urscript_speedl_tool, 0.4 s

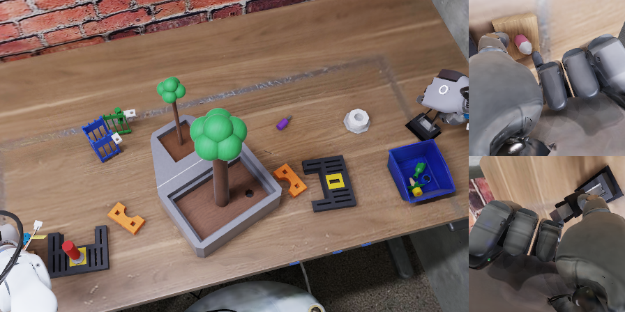R 479 1016 641, 36 86 36, 61 8 -79, 22, tips -55 -149 229, -53 -180 230, -26 -148 133, -5 -150 127, 11 -158 120. L -463 1077 294, -17 94 -30, -83 3 55, 39, tips -76 144 218, -74 192 218, -34 149 119, -15 153 120, 4 157 115. Camera 1112, 0 89 46, 100 0 0

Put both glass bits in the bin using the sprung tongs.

speedl(in_tool([0.001, -0.001, 0.000, 0.00, 0.00, 0.00]), a=5) # right
rq_move(129) # right
set_thumb([-0.014, 0.026, 0.007]) # right
set_index([-0.012, -0.030, 0.007]) # right
set_middle([0.000, 0.000, 0.000]) # right
set_ring([0.000, 0.000, 0.000]) # right
set_little([0.000, 0.000, 0.000]) # right
speedl(in_tool([0.000, -0.001, 0.001, 0.00, 0.00, 0.00]), a=5) # left
rq_move(255) # left
set_thumb([0.018, 0.030, -0.009]) # left
set_index([0.014, -0.033, -0.008]) # left
set_middle([0.000, 0.000, 0.000]) # left
set_ring([0.000, 0.000, 0.000]) # left
set_little([0.000, 0.000, 0.000]) # left
